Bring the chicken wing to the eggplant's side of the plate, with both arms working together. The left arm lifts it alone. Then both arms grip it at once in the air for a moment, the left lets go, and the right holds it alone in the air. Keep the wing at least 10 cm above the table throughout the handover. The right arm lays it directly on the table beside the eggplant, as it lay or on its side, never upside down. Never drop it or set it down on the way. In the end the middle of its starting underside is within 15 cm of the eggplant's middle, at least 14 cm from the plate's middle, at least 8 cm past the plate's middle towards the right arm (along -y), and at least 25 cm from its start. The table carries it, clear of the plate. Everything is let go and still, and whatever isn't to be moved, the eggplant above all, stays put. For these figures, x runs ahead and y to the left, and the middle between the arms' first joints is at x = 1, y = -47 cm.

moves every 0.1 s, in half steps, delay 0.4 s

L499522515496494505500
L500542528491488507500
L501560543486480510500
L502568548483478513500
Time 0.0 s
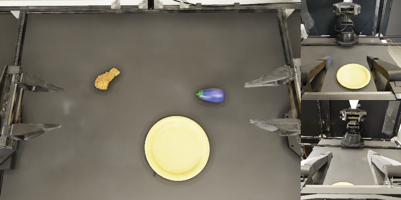C572 R546616296400495496496492600063 L462620292600503502502498400063

L502566546483478513500
L500568547483476513500
L500570547484474513500
L500560540487476512500
L499560542489474513500
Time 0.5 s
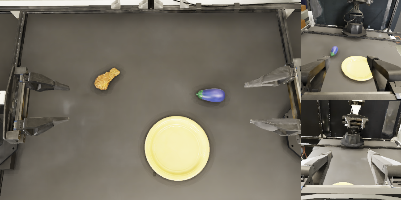C572 R546616296400495496496492600063 L462631298599511512513490401063

L501566545488472515500
L500558534491478514500
L498558535492478516500
L499562538495474519500
L500550530496478516500
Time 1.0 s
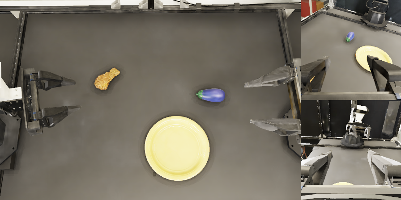C572 R546616296400495496496492600063 L462645309593522529533482407063

L503546531501478515500
L506548536503476516500
L506538530501480513500
L508532524502484511500
L509528522505484510500
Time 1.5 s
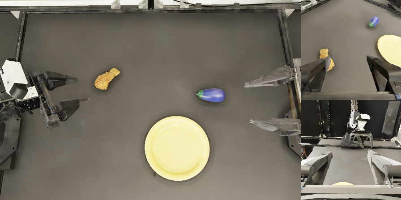C572 R546616296400495496496492600063 L460660317582537544552483417063

L509526522505486510500
L509520516504490508500
L508512514503492503500
L506508513504492501500
L507506511502492501500
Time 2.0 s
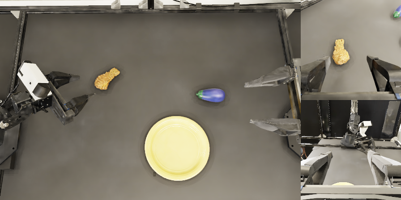C572 R546616296400495496496492600063 L459671324568547556566493425063

L507506511502494501500
L509504510502494501500
L509504510502494501500
L507502509502496501500
L506496507
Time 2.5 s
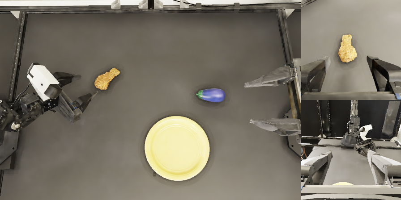C572 R546616296400495496496492600063 L459676327562550561571498430063

L504492506
L505490504
L506490502
L506490502
L506490502
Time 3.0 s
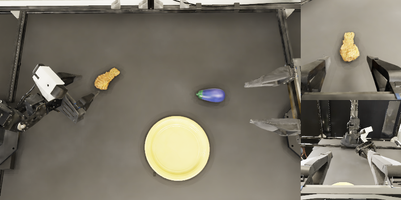C572 R546616296400495496496492600063 L459679328558551563573501431063

L508490503
L504492501
L501496503
hold
hold
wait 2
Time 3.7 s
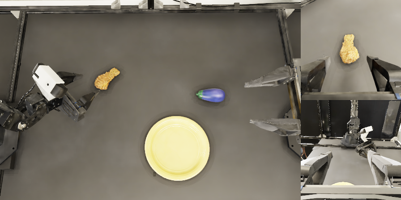C572 R546616296400495496496492600063 L459678329559550563573500432063

L508520507
L516540514
L522548521500498500500
L522544521
L519536518
L514532514
L510522508
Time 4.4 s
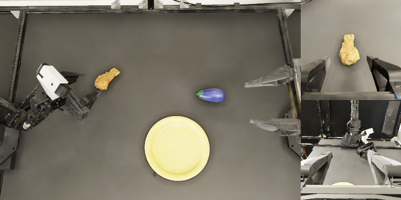C572 R546616296400495496496492600063 L461681331559550564573500432063

L507516509
L507514509
L507514509
L508514507
L506510507
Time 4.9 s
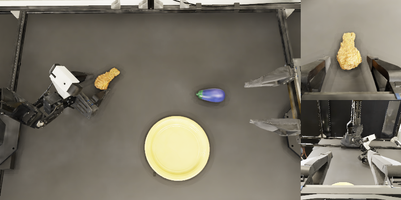C572 R546616296400495496496492600063 L465688334559550564573501432063

L504508506
L502508505
L501506503
hold
L500502500500498500460
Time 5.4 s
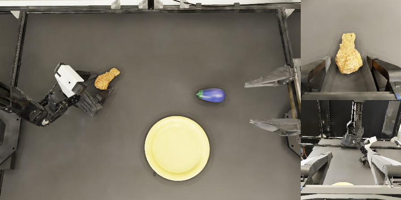C572 R546616296400495496496492600063 L467691336559550564573501432063

L500500500500498500460
L498500499498498499460
L498502499498500499460
L499500497500500500460
L498500499499500502460
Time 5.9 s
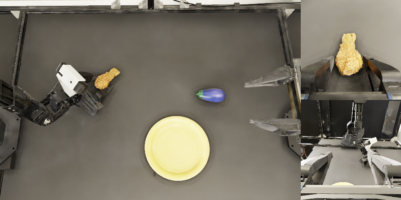C572 R546616296400495496496492600063 L467692337558550564574501432046

hold
hold
hold
hold
hold
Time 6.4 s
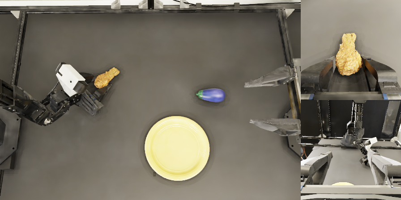C572 R546616296400495496496492600063 L467692337558550564574500433041

R486506514503506491500 L500482500501500496490
R473512526505510481500 L503462497502500490490
R460516539506514472500 L510438495497506484490
R456512544507514469500 L514428490494514483490
R466506534506512477500 L512442491494512487490
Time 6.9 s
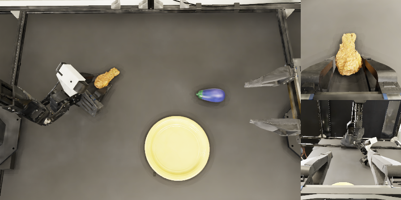C572 R546617297400496496497492600063 L467691337558550564574500433041

R464506534507508475500 L518446492495514490490
R461506537507508470500 L529440485495522490490
R467504531505506476500 L526452488496518492490
R469504533503506474500 L535452487500520496490
R463508536504504467500 L547446481501526498490
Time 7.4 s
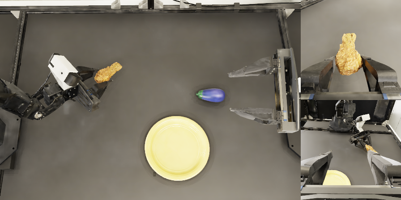C572 R539621304402518506503485599063 L471678335568545558568491427041

R457510542502502460500 L557440478504530500490
R455512541500502460500 L561442480506530502490
R456512539498500459500 L563444479509530503490
R456510539497496461500 L566446477511528504490
R456512539497492461500 L563452480511524504490
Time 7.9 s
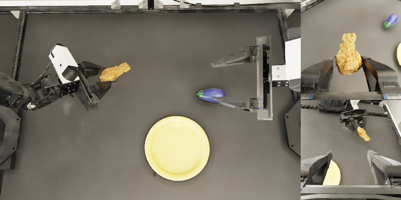C572 R532625311409539510502479598063 L478668330577545545555488417041

R455512541495492462500 L561454480512522502490
R452514538492488463500 L550466480508518501490
R453514536489486466500 L540474483506514500490
R469504525492492480500 L528484489503508499490
R474502518492492486500 L518488492
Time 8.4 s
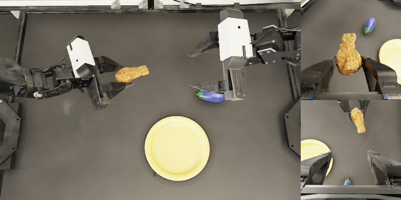C572 R522631320427568508492480598063 L490659325583546531537496407041

R471500515494490487500 L515490495
R473502516492490486500 L512490496
R477498515493492489500 L512492496
R484490509495496496500 L511490498
R486488503496496499500 L510494497
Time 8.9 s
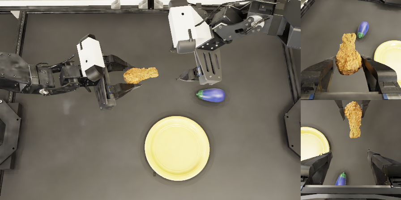C572 R513638326445584498479489597063 L495656323584547527530500405041

R487486501498496499500 L506496500
R489490502498496499500 L504496500
R489488502498496499500
R489488502496496499500
R489488502
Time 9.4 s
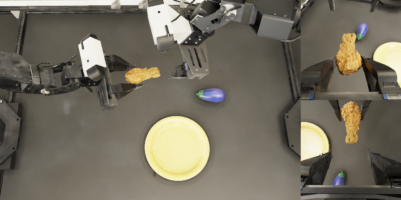C572 R509643328454589491473496596063 L496655323585546526530500404041

R491482501
R496478500
R497474501
R497474501
R497474501
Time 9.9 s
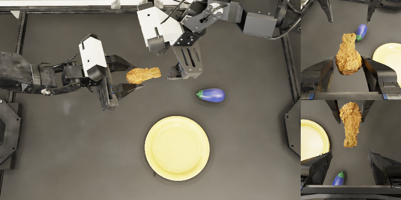C572 R507646329458590488470499596063 L497655323585546526530499404041

R496474499
R498478499
R500480500
R500484500
R500490500
R500496500
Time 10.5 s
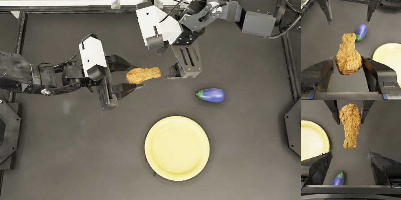C572 R506645329458590487470499595063 L497655323585546526530499405041

hold
hold
hold
hold
R492516497500502494500
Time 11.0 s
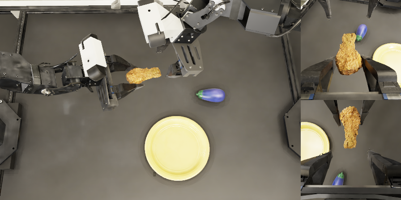C572 R506643329456589488470499596063 L497655323585546526530499404041

R483530494502504488500
R480548491502504484500
R481550487502504484500
R484544486503502486500
R487538489502502490500
R489530490501502492500
R491528490500500494500
R491526490
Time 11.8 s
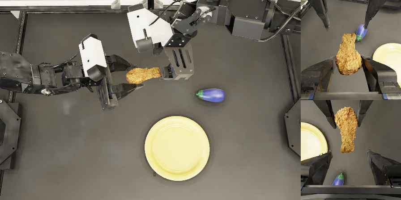C572 R504648329462592491474499597063 L497655323585546526530499404041

R491528488
R491526490
R493526489
R495524490
R498520489
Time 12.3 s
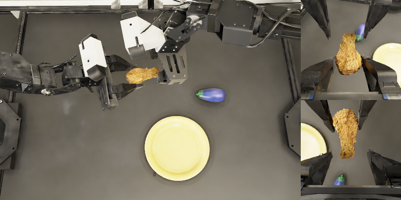C572 R502651329465593492475499597063 L497655323585546526530499404041

R499518491
R500518489500498496460
R500518489500498496460
R499514491499500497460
R500508494499500497470
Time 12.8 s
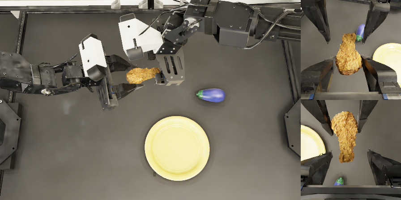C572 R501653329464593492476498597063 L497655323585546526530499404041

R502508501498502499477
R502508501498502499477
R502506501498502499477
R502504501
R502504501
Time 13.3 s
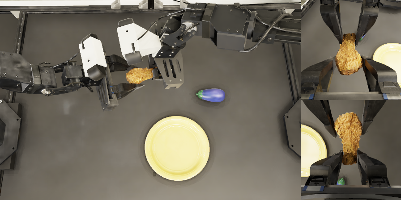C572 R501654327465593492474499597024 L497655323585546526530499405041

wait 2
L500496500
L500496500
L500498500500500500523
L500498500502500501523
L500498500502500501520
R499494502
R499492502
R500492500
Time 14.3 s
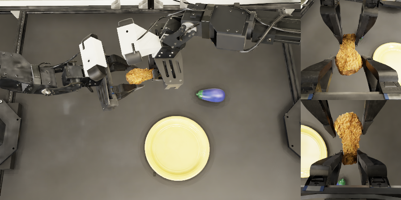C572 R501655327466594491475500597024 L497655323585546526530500404052

R499492502
R520490503 L482492496501500496500
R538490506 L467484492501500492500
R560486505501502503490 L443478486502500488500
R570488502501506503490 L428476480504500484500
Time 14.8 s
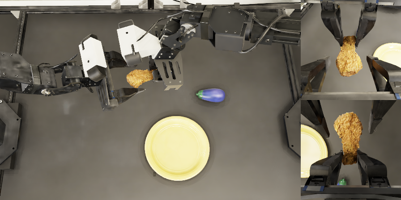C572 R501656327466594491476500597024 L497655322585546526530500404063

R566488501501506503490 L432480481504500484500
R569492491501506503490 L442486485502500488500
R576500485502508501490 L448492485502500490500
R579500482502510501490 L448494485501500492500
R578508480499512502490 L457500489
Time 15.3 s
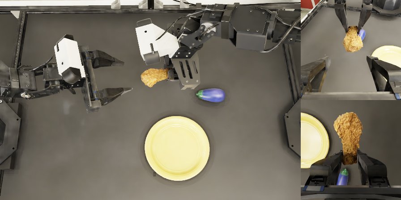C572 R511655327466594492477500597024 L488647320589536527529500404063

R576514473499512502490 L466506489501500498500
R574518472500512500490 L471510492
R574526467500510500490 L481514493
R571532462500510500490 L489518496
R568536461502510501490 L494520498
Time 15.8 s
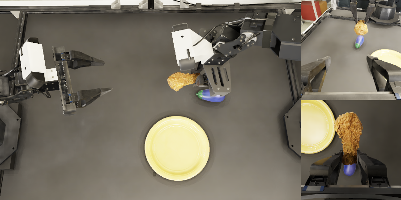C572 R528655323464593495483499599024 L478641318592527528530500404063

R565544462500510500490 L494522498
R562550463501508498490 L494522498
R560554464501508498490 L496522499
R555560465501508498490 L496516499
R554566469501508498490 L498512499
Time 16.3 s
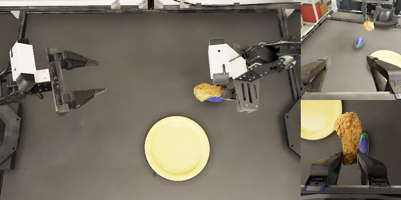C572 R545659316462593499493499600024 L476640317593525529530499405063

R552570470501506498490 L498508499
R546574474 L500504500
R541572477
R536566483500500496490
R531556486
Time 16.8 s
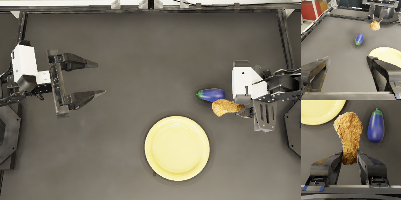C572 R558672308461592502503499600024 L475642317592527528530499405063

R522540491
R518536492
R517536494
R518536492
R515532493
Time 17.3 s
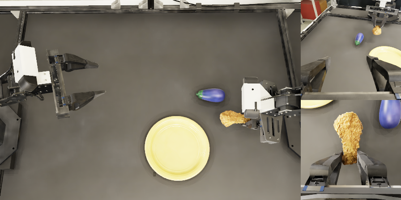C572 R564682305460592502504499600024 L475643317592527528529500404063

R515528493
R515526495
R515526495
R515528495
R517524495
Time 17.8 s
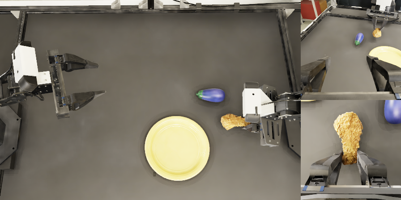C572 R566687304460591502504499600024 L475643317592527528529500404063

R512518496
R512514496
R512514496
R512514496
R512514496
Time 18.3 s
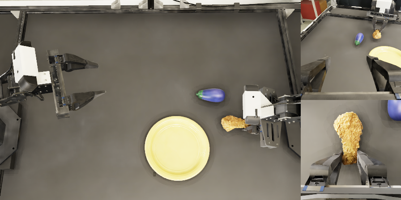C572 R566689304459591503504499600024 L475643317592527528529500404063

R510510497
R505504498
hold
hold
hold
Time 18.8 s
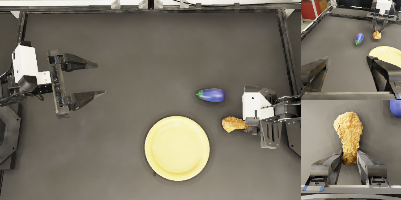C572 R567690304461592502503499600024 L475643317592527528529500404063

hold
R502504501
R500508500
R500506500500502500518
R497500501501502503518
R500500500502500501514
hold
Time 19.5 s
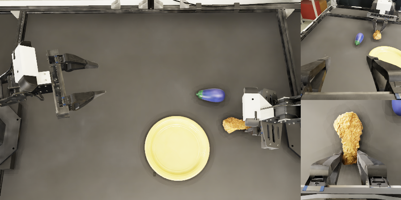C572 R568691303462592502503499600024 L475643317592527528529500404063

hold
hold
hold
R500476500
R500456500
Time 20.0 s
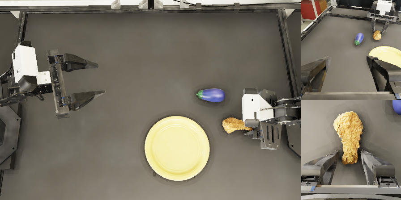C572 R568692303462592503503498600040 L475643317592527528529500404063

R503416499499500502523
R502388501499500502523
R503390499499500502512
R504404500
R500440500
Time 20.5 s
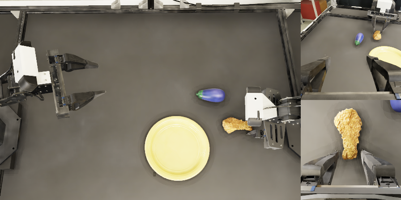C572 R570686303463593503504498600050 L475643317592527528529500404063

R494468500
R491482501
R489486500
R489486500
R489486500
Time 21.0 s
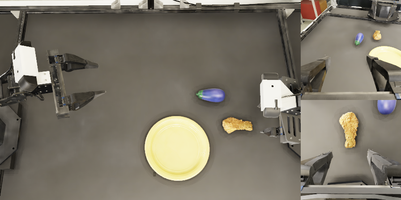C572 R572671303463593503504499600062 L475643317592527528529500404063

R493490502
R496494500
hold
hold
hold
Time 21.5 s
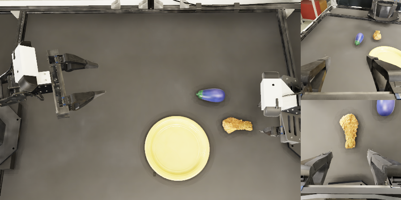C572 R571669303463593503504499600062 L475643317592527528529500404063

hold
hold
hold
hold
hold
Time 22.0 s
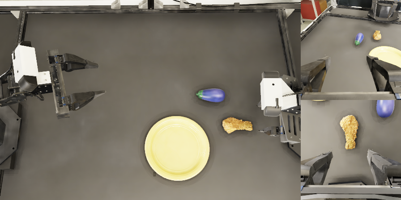C572 R571669303462593503504499600062 L475642317592527528529500404063

hold
hold
hold
hold
hold
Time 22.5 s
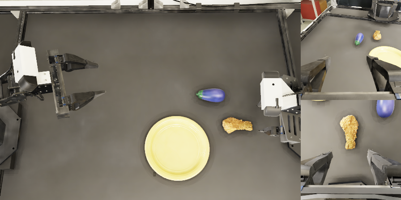C572 R571669303462593503504499600062 L475642317592527528529500404063

done
